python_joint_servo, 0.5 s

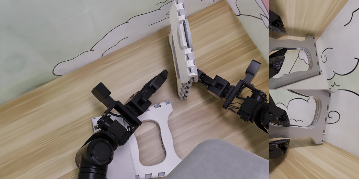R joints 23 -16 -12 -93 -81 29 20, 404 -261 47, 88 40 -27, -13 -34 -93, 32. L joints -10 7 -34 -79 75 31 -6, 407 -175 74, 42 -87 -27, -13 -35 93, 55. Camera 186 36 1017, 22 -12 -97, -46 -89 0
right.servo_j([0.403, -0.283, -0.214, -1.624, -1.405, 0.513, 0.351])
right.gripper.move(0.032)
left.servo_j([-0.168, 0.130, -0.593, -1.387, 1.312, 0.542, -0.096])
left.gripper.move(0.055)

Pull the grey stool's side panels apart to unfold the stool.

right.servo_j([0.405, -0.301, -0.184, -1.605, -1.448, 0.481, 0.379])
right.gripper.move(0.000)
left.servo_j([-0.246, 0.138, -0.692, -1.283, 1.395, 0.474, -0.146])
